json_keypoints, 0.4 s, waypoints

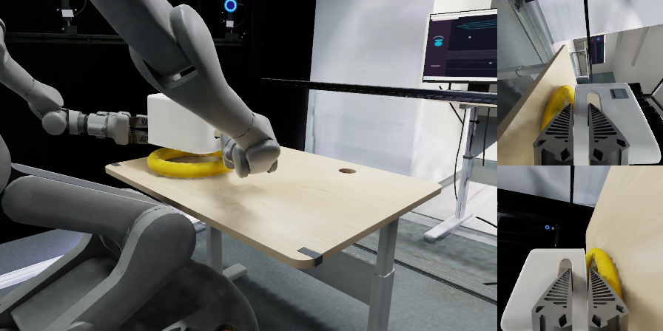R 565 77 87, 48 87 -12, 2 -15 -99, 39. L 520 322 88, 78 -61 -13, 3 -17 99, 37. Camera -164 -785 353, 66 69 -28, 72 -69 0
{"right": {"points": [507.2, -27.3, 102.2, 564.2, 81.4, 116.4, 565.5, 72.4, 58.5]}, "left": {"points": [425.6, 395.2, 103.5, 520.5, 317.4, 116.4, 518.9, 327.1, 60.0]}}

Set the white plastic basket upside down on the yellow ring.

{"right": {"points": [507.5, -23.3, 99.3, 563.5, 85.7, 110.5, 564.9, 76.6, 56.0]}, "left": {"points": [425.7, 390.9, 96.3, 521.0, 313.6, 105.2, 518.5, 323.6, 51.6]}}
